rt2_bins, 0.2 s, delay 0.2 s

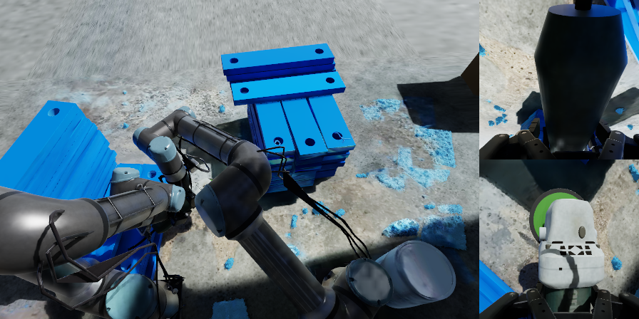R 359 208 211, -13 -11 -99, -75 -63 17, 60. L 339 230 217, 46 -54 -70, 77 64 0, 78. Camera -112 18 1168, 56 -1 -83, -6 -100 -3

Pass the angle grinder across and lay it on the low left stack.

0 128 128 128 128 128 128 197 129 127 128 127 129 128 146
